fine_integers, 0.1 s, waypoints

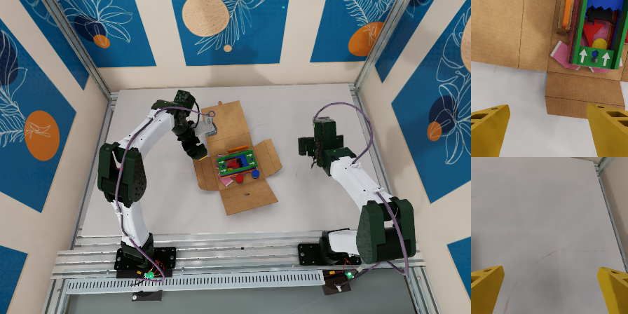R 357 -302 139, 69 -19 -70, -7 -98 19, 93. L 374 134 113, 9 -28 -95, -92 -39 3, 77. Camera -170 -9 956, 50 1 -86, -2 -100 -2
35749,-30197,13901,27174,101,11099,9260,37364,13423,11252,24512,-16088,3491,7681

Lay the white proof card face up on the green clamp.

35788,-30102,13952,27197,193,11076,9298,37164,18099,11057,24119,-17062,3781,9300
